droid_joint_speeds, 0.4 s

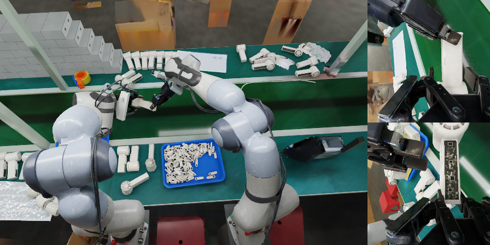R joints 20 33 4 -87 49 110 140, 563 146 217, -31 66 -68, 54 -47 -70, 26. L joints 4 0 3 -133 -72 133 4, 579 215 247, 41 -67 -63, -64 29 -72, 56. Camera -134 19 1192, 52 -3 -86, -6 -100 -1

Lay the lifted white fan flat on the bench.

[-0.34, 0.02, 0.01, -0.08, -0.30, -0.54, -1.26, 1.00, 0.06, -0.11, 0.04, -0.03, 0.11, -0.10, -0.06, 0.37]
